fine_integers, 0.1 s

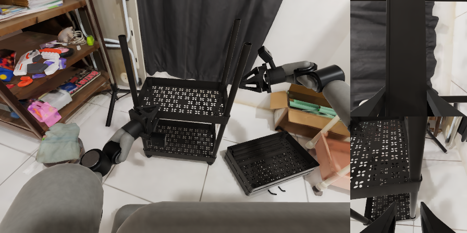R 601 -184 342, 22 86 -45, 97 -25 -2, 28. L 492 125 303, 79 -61 -2, -3 0 -100, 37. Base. Camera 65 62 719, 70 0 -72, 0 -100 0
60118,-18387,34181,-17763,-13584,-10718,2785,49217,12519,30260,-8467,16955,-16662,3719,0,0,0

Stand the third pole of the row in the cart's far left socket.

58541,-23030,31998,-18489,-15226,-9189,2830,49230,12530,30260,-8472,16950,-16644,0,0,0,-1
